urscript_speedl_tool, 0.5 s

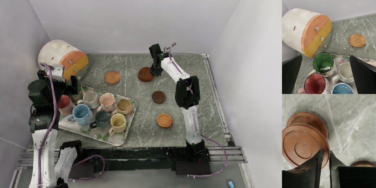R 123 878 686, 7 88 47, 87 17 -46, 12. L -323 626 454, 4 15 99, 98 16 -6, 92. Camera 958, 3 86 51, 100 -4 0

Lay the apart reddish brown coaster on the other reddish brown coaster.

speedl(in_tool([0.001, 0.000, 0.000, 0.01, 0.00, 0.00]), a=5) # right
rq_move(255) # right
speedl(in_tool([0.000, 0.000, 0.000, 0.00, 0.00, 0.00]), a=5) # left
rq_move(1) # left
